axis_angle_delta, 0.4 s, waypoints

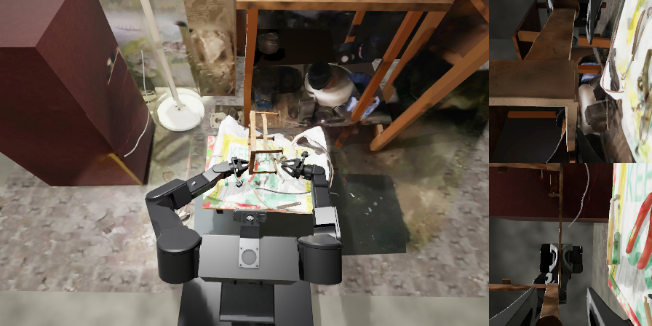R 504 -166 162, 28 96 -2, 0 -2 -100, 39. L 502 -3 170, 33 -94 -1, 0 1 -100, 3. Camera -136 12 1262, 51 1 -86, 3 -100 0

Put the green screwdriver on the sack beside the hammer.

right position: 0.1 -1.0 0.0; rotation: 0.99 0.12 -0.03 1.5; gripper: 4.0
left position: -0.3 -1.3 -0.5; rotation: -0.46 0.35 -0.82 1.3; gripper: 0.0
